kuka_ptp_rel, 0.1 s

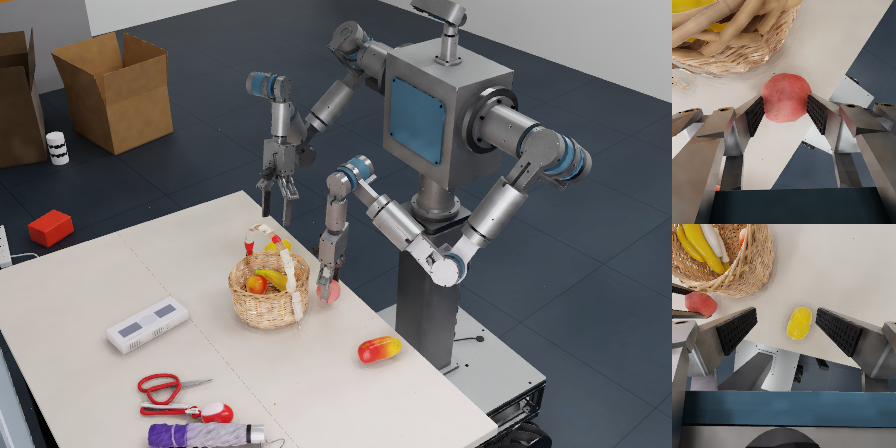R joints 141 -88 -99 -104 27 137 18, 406 -183 139, 22 19 -96, 20 -97 -15, 76. L joints -124 -99 149 -96 -33 110 -15, 387 52 44, -3 -16 -99, -85 -52 11, 48. Camera 1204 1305 1275, -46 -69 -56, -83 56 0

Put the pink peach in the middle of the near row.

R: GRIP(77.0)
L: PTP_REL {A1 0.02, A2 -0.32, A3 0.29, A4 1.19, A5 0.06, A6 -0.75, A7 0.80}
L: GRIP(11.4)
